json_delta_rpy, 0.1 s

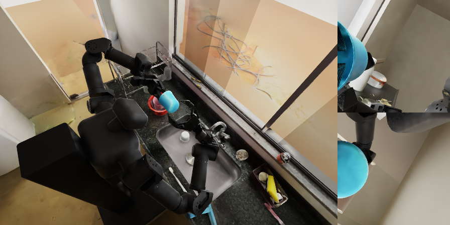R 299 -25 513, -36 81 47, 81 2 58, 91. L 295 -17 519, 1 -100 0, -50 0 -87, 18. Camera -12 -460 1181, 33 49 -81, 83 -56 0

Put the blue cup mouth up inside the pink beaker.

{"right": {"rotation": {"roll": -0.2, "pitch": 0.0, "yaw": -0.1}, "grip": 1.00}, "left": {"grip": 0.59}}
